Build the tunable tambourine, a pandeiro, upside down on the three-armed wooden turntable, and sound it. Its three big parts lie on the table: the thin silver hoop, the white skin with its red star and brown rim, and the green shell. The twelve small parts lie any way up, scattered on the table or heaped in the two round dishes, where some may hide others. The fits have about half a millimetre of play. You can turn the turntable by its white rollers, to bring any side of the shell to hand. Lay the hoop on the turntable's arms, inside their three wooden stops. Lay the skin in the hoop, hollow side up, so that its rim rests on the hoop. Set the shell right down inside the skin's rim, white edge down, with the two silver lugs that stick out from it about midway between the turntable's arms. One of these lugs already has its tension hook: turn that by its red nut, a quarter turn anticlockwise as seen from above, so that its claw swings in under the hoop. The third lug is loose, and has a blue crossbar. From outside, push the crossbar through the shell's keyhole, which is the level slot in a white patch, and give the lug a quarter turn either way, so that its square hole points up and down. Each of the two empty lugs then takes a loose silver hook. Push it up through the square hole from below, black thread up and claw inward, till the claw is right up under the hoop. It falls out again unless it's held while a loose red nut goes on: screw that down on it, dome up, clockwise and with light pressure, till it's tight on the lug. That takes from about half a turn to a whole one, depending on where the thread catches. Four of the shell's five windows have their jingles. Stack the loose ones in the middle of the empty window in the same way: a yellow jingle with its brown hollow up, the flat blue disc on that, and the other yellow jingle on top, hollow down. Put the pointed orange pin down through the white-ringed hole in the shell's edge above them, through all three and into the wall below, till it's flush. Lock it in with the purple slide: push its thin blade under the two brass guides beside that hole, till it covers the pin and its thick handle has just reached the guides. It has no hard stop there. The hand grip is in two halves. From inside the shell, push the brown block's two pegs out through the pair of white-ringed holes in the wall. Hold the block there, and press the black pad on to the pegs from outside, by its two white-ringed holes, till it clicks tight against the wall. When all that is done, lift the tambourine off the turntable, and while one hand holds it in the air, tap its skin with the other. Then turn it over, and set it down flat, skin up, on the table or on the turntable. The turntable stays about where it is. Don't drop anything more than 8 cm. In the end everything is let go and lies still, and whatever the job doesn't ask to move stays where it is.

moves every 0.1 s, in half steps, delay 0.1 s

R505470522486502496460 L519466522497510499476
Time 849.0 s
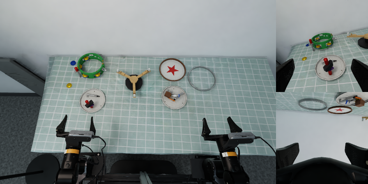C568 R582668289497522598400505496099 L431667290495521598596527499099

R512442542470504491460 L539432545497518499476
R517432564466504489460 L552416560499524498486
R520440573470502487460 L556418565503524498500
R521458575470500487472 L555434563503522498500
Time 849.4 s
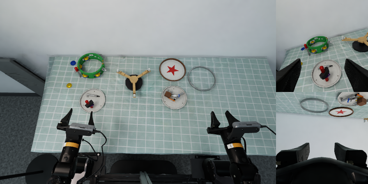C568 R584659295499535594400506497045 L436660296503525597596527490076

R523474579472500490489 L559450561501522497500
R523484583474500494500 L563458564498520497500
R522490586475500496500 L565464564498520497500
R517494559482500496500 L546472546500514496500
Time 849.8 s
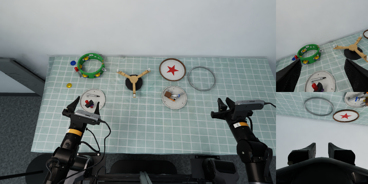C568 R587655308502549587401510496026 L445653306515527595594527478075

R519502558485498497500 L549476544502514495500
R524510564482498496500 L559478549501516493500
R527512579479498496500 L570476557501518493500
R527516581480498497500 L576478559501520493500
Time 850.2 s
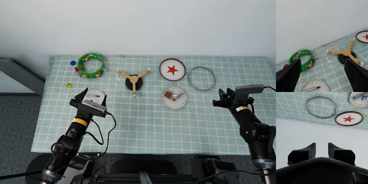C568 R590655319502557582401511495026 L453651314523528593592526470075

R528522580481498499500 L579484557501520493500
R531530577481496499500 L583488555500522491500
R522520552488496500500 L560488538501516493500
R521526550488496500500 L562494534501516493500
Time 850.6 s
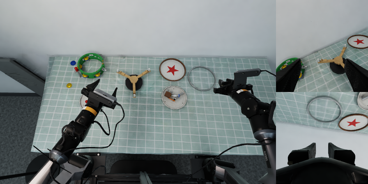C568 R595659331502566575401511493026 L464650322532530590589523460075

R524532555487498501500 L571504534497518495500
R531540568484498500500 L586504539499522494500
R522530547488498500500 L564500529500516496500
R522534545489498501500 L565504526500516496500
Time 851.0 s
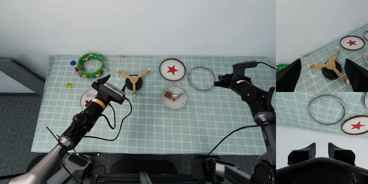C568 R599665340501571570401510491026 L474653328541532586585521452075

R525540550489496501500 L572510527497518495500
R530550559486496503500 L584518529496520493500
R532558558486496503500 L591522525496522493500
R533562555486496503500 L592526522496522493500
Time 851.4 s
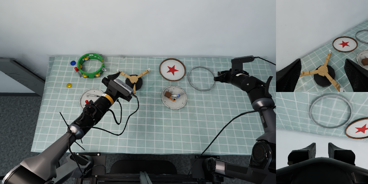C568 R603671348499576565401508489026 L485656332548533581581519444075

R532564553486496503500 L591526520495522491500
R532568549488496502500 L591530516496520493500
R532570546488496502500 L591534511494520494500
R530570543489496504500 L590536510494520494500
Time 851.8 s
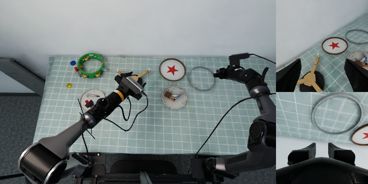C568 R608682357497581559401506487026 L498663335557535574574515435075

R531572540489496504500 L586538507493520492500
R529574536489496504500 L586540503493520492500
R528576535489496504500 L586542498493520492500
R523570526491496505500 L585544492493520492500
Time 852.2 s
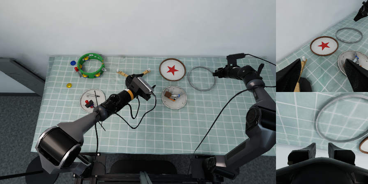C568 R612695363494584554401503486026 L511671337565538566568511427075

R520564519493496504500 L583546488492520493500
R515556515495496503500 L577544487492520493500
R511538512 L559530490494514494500
R507518508 L549524489497512495500
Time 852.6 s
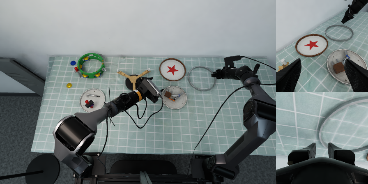C568 R615705366492586550401500484026 L522680335571540558561506421075

R506504506 L543520490497510495500
R505498504 L543518490497510495500
R505500504 L538516490497508495500
R504500503 L534512491497508495500
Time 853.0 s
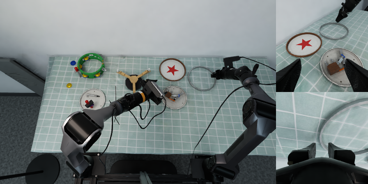C568 R615707367491587549401500484026 L527684334574540554557504418075

R504500503 L529510491497508495500
R504500503 L526506493497506495500
L526506493498506497500
L526506493498506497500
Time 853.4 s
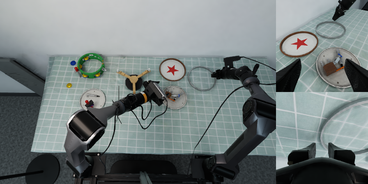C568 R616707367492586550401500484026 L530687333576541551555502417075

L526506493500506496500
L521502493500504496500
L518498495
L514496497
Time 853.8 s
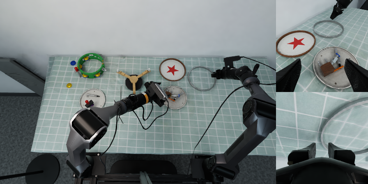C568 R616707367492586550401500484026 L532689333577541549554501416075

L511494499
L511494499
L511494499
L509494500
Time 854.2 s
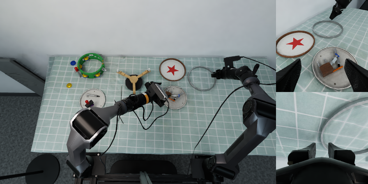C568 R616707367491586550401500484026 L532688332577541549553501415075

L507496501
hold
hold
hold
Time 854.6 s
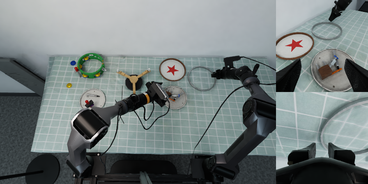C568 R616707367491586550401500483026 L533688332578540549553500415075

hold
R502510499
R503518501
R503522501
R503516501
R505514502
